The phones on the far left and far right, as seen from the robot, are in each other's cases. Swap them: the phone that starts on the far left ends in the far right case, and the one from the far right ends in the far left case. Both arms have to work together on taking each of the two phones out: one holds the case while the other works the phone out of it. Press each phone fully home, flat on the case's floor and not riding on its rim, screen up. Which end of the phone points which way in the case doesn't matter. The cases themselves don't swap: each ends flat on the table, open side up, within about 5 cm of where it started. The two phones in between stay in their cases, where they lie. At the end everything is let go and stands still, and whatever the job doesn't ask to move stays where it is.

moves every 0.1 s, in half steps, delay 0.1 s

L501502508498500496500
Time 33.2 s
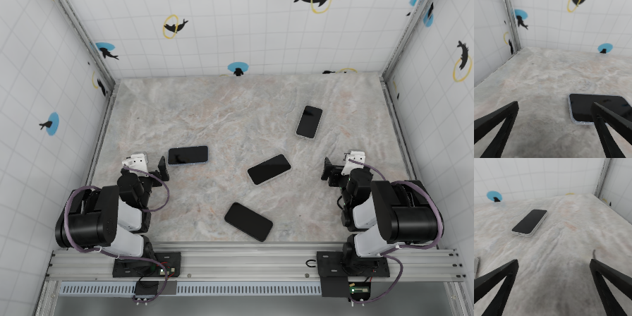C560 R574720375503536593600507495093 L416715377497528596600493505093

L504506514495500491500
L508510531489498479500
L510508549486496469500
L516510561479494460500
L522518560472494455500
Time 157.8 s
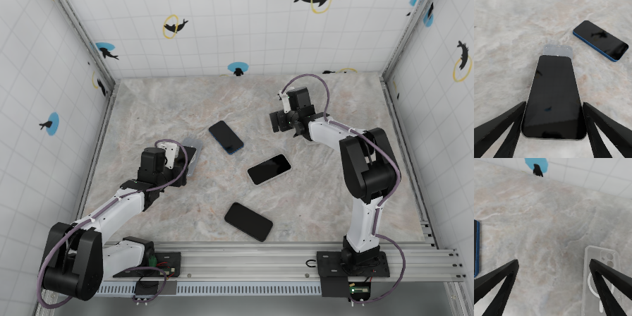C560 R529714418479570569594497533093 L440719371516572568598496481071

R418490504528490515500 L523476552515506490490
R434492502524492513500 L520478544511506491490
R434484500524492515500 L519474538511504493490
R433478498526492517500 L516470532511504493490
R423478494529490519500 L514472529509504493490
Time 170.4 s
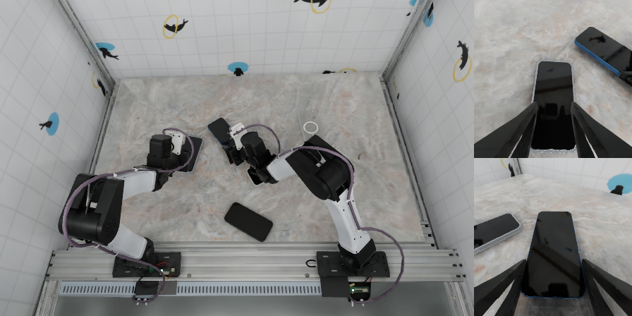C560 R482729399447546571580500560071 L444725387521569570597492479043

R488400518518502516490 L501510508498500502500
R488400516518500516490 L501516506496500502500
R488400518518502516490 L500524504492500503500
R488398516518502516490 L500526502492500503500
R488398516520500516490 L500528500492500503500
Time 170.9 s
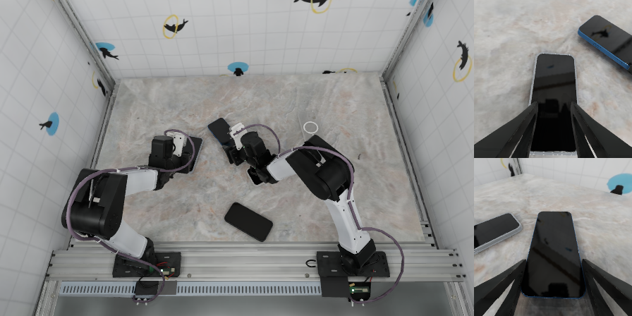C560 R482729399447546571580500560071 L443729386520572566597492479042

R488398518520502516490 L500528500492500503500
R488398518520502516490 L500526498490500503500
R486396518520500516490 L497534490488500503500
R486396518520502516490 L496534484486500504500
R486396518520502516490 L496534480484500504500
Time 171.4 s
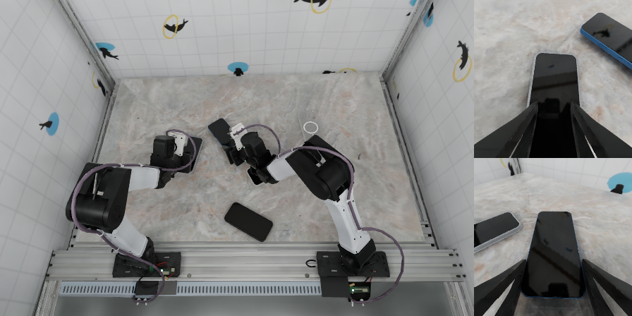C560 R482729399447547571580500560071 L444731388520572567597492479042

R486396518520502516490 L496532480484500504500
R488396520520502516490 L496528484484500504500
R488396520520502516490 L499518494488500503500
R488402518518500516490 L501506506492500503500
R488414516516500514490 L505486524494500503500
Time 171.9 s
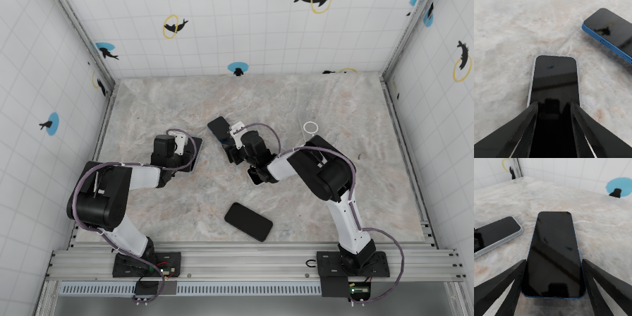C560 R482727399446545571580500560071 L444731389520571567597492479042

R488420516516500514490 L509466539498500502500
R488420516516502514490 L508466535
R488420516516502512490 L506466530498500502540
R488420516516502514490 L504474520492500503540
R490420515516500514490 L505472522492500503532
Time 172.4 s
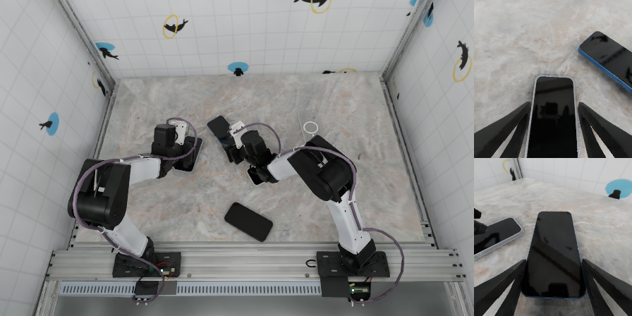C560 R482726399446545572580500560071 L445724396520570569597492479071

R490420515516500514490 L505472522494500503512
R488420516516500514490 L503484510492500503506
R488420516516500514490 L502490504490500503500
R488420516516500514490 L502492504492500503500
R488420514516500512490 L503488506492500503500
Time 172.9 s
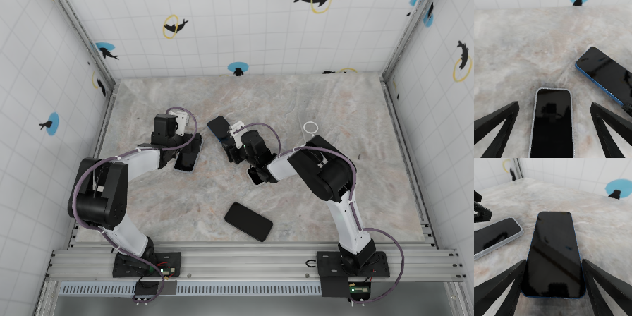C560 R482726399446545572580500560071 L446719400520570569597492479092

R488420516516500514490 L503488506494500503500
R488420516516500514490 L501488506494500503500
R488420516516500514490 L500490504494500503500
R488420516516502514490 L502494502494500503500
R488420516516500512490 L500496502
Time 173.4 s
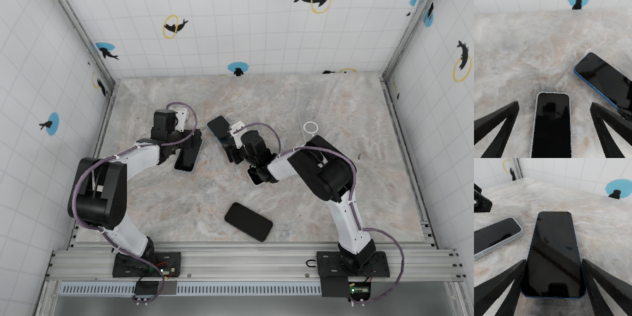C560 R482726399446544572580500560071 L447716402520570568597492479092

R488424514516500512490
R490432513514500512490
R490438513513500510490
R490440513513500510490
R490440513513500510490
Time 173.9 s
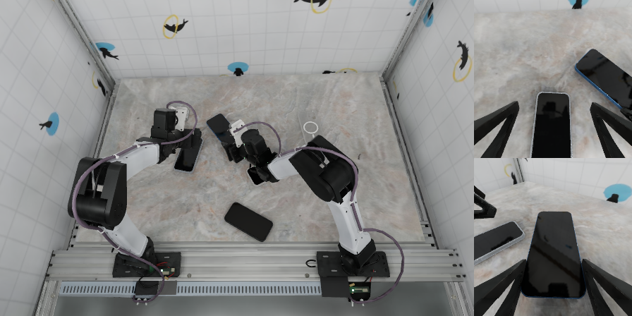C560 R482724400446543572580500560071 L447716402520571567597492479092

R490440513513500510490
R490440513513500510490
R490440513513500510490
R490442513513500510490
R491450511511500509490
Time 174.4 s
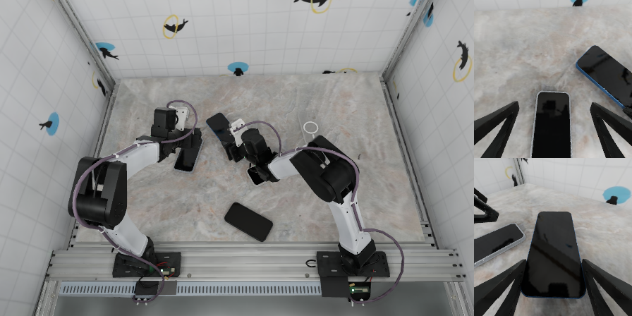C560 R481722400445542573580500560071 L447716402520572566597492479092

R493464509509502507490
R493476509507502505490
R493482509504500503490
R493482509504500503490
R493482507504500503490
R495482509504502503490
R495482509504500503490
R495482509504500503490
R493482507504500503490
R495482509504502503490
R495482509504502503490
R495482509504500503490
R507478509504502501490
R522474511502506500490
R552468514498510496490
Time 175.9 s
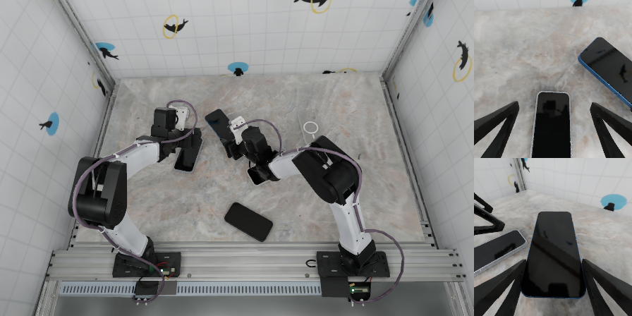C560 R481718401444539574580501560071 L447716402520572566597492479092

R580472512493514491490
R588490507486514486490
R592514495482514482490
R593530484475512479490
R598540476473512477490
